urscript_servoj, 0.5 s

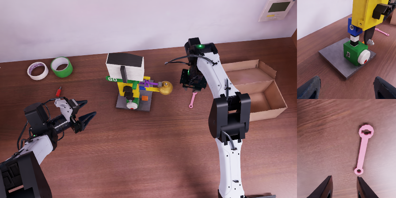R joints 4 137 126 -77 -2 24, 470 -203 82, 2 4 -100, -33 -94 -5, 28. L joints 16 99 45 15 67 37, 390 205 149, 56 -80 -23, -82 -57 0, 58. Camera -1 1 919, 47 -3 -88, -9 -100 -2
servoj([0.0717, 2.3961, 2.1982, -1.3505, -0.0402, 0.4124]) # right
rq_move(179) # right
servoj([0.2788, 1.7218, 0.7828, 0.2629, 1.1729, 0.6417]) # left
rq_move(98) # left

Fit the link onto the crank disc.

servoj([0.0319, 2.4290, 2.2066, -1.3496, -0.0025, 0.4571]) # right
rq_move(96) # left
